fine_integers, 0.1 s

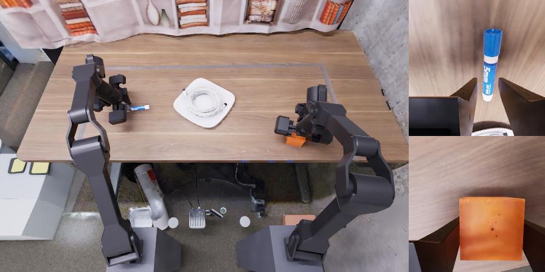R 378 -317 38, 25 -7 -97, -26 -97 0, 50. L 512 320 47, 22 -28 -93, 97 10 20, 23. Camera -23 29 775, 48 -1 -88, -1 -100 0
37760,-31712,3797,30564,-4075,4086,5035,51247,31986,4684,18889,20373,-759,2334

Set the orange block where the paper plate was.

37690,-31717,3732,30564,-4075,4086,7182,51248,31986,4692,18911,20368,-765,2299
